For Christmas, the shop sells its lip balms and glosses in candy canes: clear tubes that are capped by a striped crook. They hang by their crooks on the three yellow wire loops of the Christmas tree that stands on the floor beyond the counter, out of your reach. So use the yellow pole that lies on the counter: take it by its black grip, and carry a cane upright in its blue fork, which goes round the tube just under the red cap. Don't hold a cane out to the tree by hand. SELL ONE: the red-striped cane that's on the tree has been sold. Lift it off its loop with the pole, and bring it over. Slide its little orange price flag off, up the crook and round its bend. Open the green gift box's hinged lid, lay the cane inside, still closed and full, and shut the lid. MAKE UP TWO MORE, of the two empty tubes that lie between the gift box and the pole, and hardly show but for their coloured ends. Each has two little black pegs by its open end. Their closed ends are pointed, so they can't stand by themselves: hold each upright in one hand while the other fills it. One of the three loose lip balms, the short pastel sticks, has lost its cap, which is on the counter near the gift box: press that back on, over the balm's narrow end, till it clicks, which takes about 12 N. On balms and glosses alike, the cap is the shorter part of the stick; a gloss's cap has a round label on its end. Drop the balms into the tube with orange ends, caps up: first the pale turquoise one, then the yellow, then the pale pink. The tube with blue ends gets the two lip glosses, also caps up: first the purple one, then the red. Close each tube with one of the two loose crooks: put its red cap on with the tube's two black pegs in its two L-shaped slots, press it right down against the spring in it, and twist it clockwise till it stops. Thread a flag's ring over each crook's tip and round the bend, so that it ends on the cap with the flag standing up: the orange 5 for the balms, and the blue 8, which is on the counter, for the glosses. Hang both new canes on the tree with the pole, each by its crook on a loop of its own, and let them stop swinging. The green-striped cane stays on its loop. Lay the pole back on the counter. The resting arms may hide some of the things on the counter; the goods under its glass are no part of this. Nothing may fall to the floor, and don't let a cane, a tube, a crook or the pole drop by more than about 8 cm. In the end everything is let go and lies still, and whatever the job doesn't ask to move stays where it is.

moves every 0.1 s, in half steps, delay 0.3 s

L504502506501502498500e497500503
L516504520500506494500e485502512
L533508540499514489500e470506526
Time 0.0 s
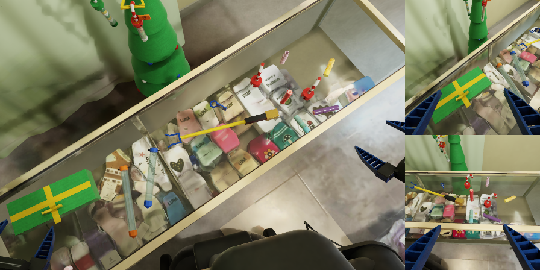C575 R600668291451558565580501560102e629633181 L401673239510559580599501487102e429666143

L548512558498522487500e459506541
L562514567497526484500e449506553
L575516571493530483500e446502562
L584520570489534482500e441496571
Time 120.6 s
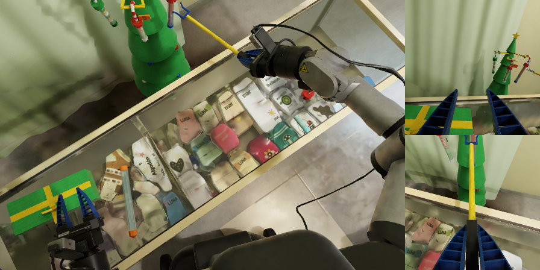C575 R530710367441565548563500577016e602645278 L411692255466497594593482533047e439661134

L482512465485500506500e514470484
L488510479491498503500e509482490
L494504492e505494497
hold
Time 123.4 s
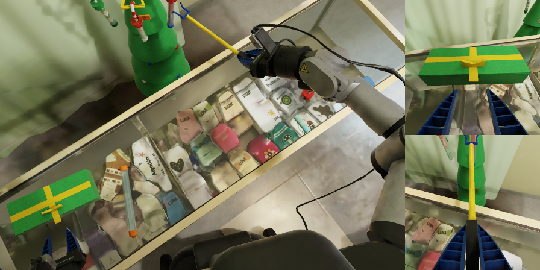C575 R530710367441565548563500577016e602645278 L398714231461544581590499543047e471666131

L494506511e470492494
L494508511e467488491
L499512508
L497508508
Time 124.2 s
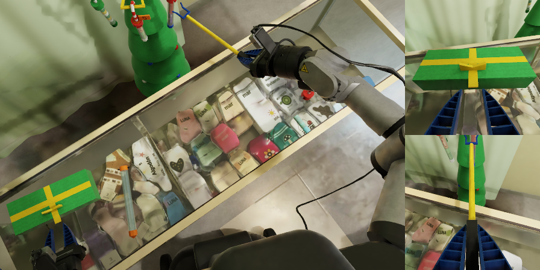C575 R530710367441565548563500577016e602645278 L396716236461544581590500543033e466667132

L498506506
L498506506
L499504504
L499504504
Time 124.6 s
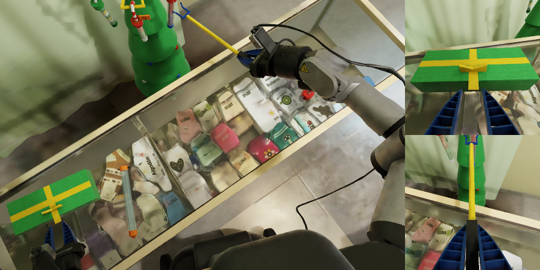C575 R530710367441565548563500577016e602645278 L396717237461543581590500543033e464668132

L496504505e486498498
L496504505e484496499
L499506504
L499506504
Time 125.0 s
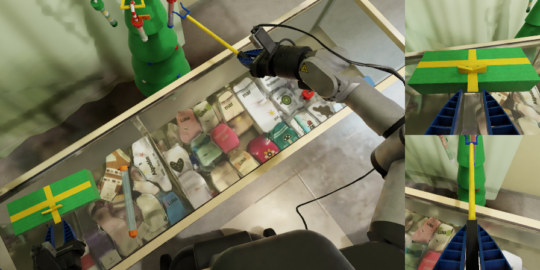C575 R530710367441565548563500577016e602645278 L395718238461543581590499544033e463668133

L498504506
L498504506
L497504503
hold
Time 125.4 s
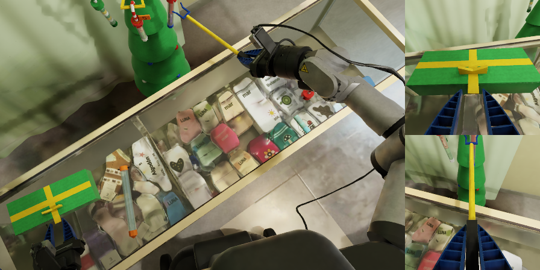C575 R530710367441565548563500577016e602645278 L395718239461543581590500543033e462669133

hold
hold
hold
hold
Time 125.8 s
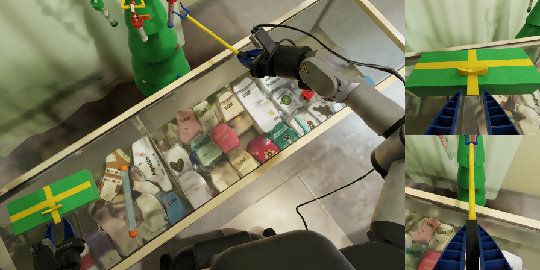C575 R530710367441565548563500577016e602645278 L394719240461543581590500543033e461669133

hold
L500500500500500500495
L500500500500500500495
L500500500500500500495
L500500500500500500495
L500500500500500500495
L500500500500500500495
L500500500500500500495
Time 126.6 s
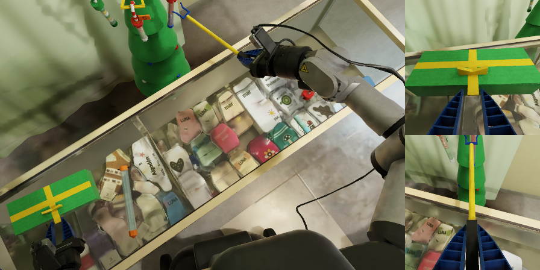C575 R530710367441565548563500577016e602645278 L394719240461543581590500543025e461669133

L500500500500500500495
L500500500500500500495
L500500500500500500495
L500500500500500500495
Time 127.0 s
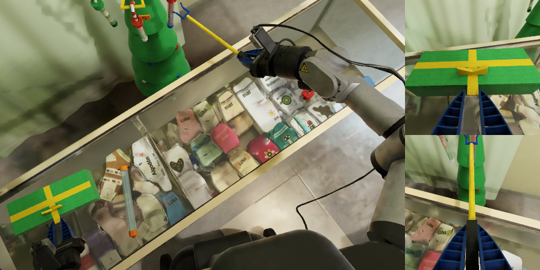C575 R530710367441565548563500577016e602645278 L394719240461543581590500543019e461669133

L500500500500500500495
L500500500500500500509
hold
hold
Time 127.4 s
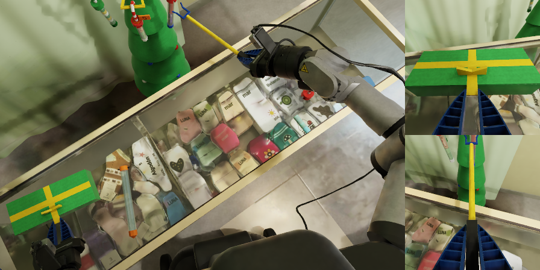C575 R530710367441565548563500577016e602645278 L394719240461543581590500543018e461669133

hold
L499468504485500493500
L497438508471500486500
L487414521468500489500
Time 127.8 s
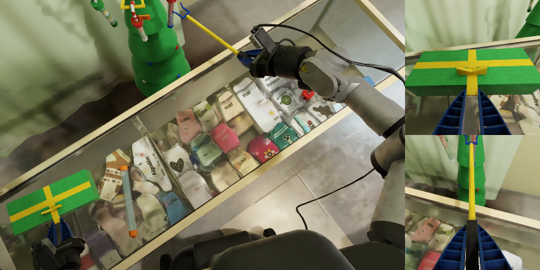C575 R530710367441565548563500577016e602645278 L394719240461543581590500543018e460671134

L481414532469502492500
L479422544470502490500
L477428549470504490500
L479442550477504492500e342416564
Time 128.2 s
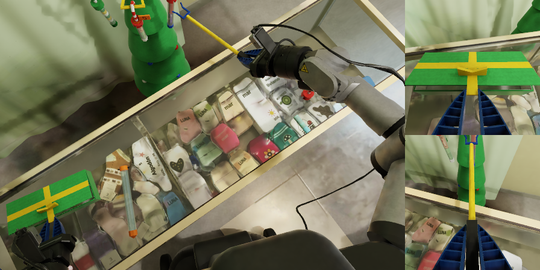C575 R530710367441565548563500577016e602645278 L393707241468567567589498545018e447672141

L480460542481502494500e380404551
L487480527483504494500
L490484524487502496500
L491488522489500494500e453430533
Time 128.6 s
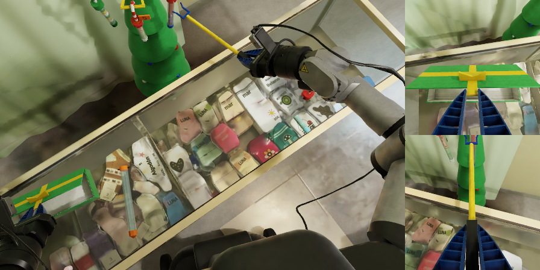C575 R530710367441565548563500577016e602645278 L389696250475581553590499544018e417662152

L490488524489502496500e455416529
L488494517487502496500
L489494520487500496500
L489494522487500496500e474424542
